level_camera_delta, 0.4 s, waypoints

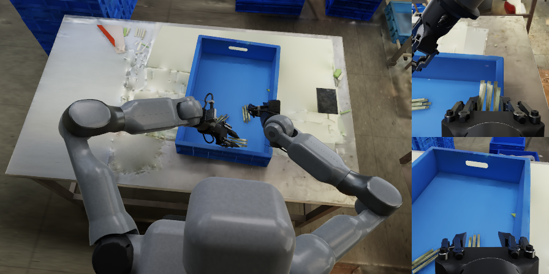R 228 1126 668, -9 69 72, 99 1 12, 58. L 138 1124 493, 68 73 -5, -6 -1 -100, 37. Camera 1282, 1 91 42, 100 -1 0

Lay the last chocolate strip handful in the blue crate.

R535471479501498500499 L490511552500501499481
